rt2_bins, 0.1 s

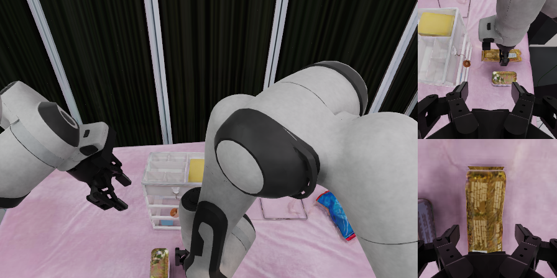R 335 58 51, 1 0 -100, 1 -100 0, 78. L 387 232 339, 1 -46 -89, -100 -1 0, 62. Camera -80 48 940, 73 -3 -68, -5 -100 -1

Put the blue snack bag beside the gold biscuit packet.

0 131 120 138 128 128 131 0 128 128 128 128 128 128 69
